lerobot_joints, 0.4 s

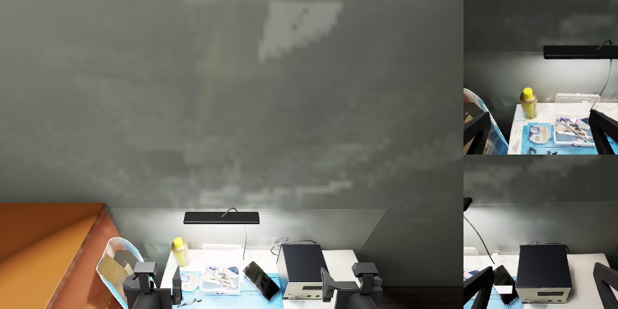R joints 31 -3 -2 126 -4 -26 1, 445 -234 440, 93 2 -36, 1 -100 -1, 89. L joints -31 4 3 -126 4 25 1, 445 247 444, 94 -1 -35, -1 -100 -1, 89. Torso joints -192. Base. Head 0 38. Camera 154 59 1067, 79 0 -62, 0 -100 0
{"right_j1.pos": 31.0, "right_j2.pos": -2.8, "right_j3.pos": -1.9, "right_j4.pos": 125.9, "right_j5.pos": -3.7, "right_j6.pos": -26.3, "right_j7.pos": 0.7, "right_grip.pos": 99, "left_j1.pos": -31.3, "left_j2.pos": 3.5, "left_j3.pos": 3.1, "left_j4.pos": -125.9, "left_j5.pos": 3.8, "left_j6.pos": 25.2, "left_j7.pos": 1.2, "left_grip.pos": 99, "t1.pos": -191.8, "forward.pos": 0.0, "left.pos": 0.0, "turn_left.pos": 0.0, "pan.pos": 0.0, "tilt.pos": 37.7}

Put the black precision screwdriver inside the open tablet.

{"right_j1.pos": 31.0, "right_j2.pos": -2.8, "right_j3.pos": -1.9, "right_j4.pos": 125.9, "right_j5.pos": -3.7, "right_j6.pos": -26.3, "right_j7.pos": 0.7, "right_grip.pos": 99, "left_j1.pos": -31.3, "left_j2.pos": 3.5, "left_j3.pos": 3.1, "left_j4.pos": -125.9, "left_j5.pos": 3.8, "left_j6.pos": 25.2, "left_j7.pos": 1.2, "left_grip.pos": 99, "t1.pos": -191.8, "forward.pos": 20.6, "left.pos": -0.9, "turn_left.pos": 0.0, "pan.pos": 0.0, "tilt.pos": 37.7}
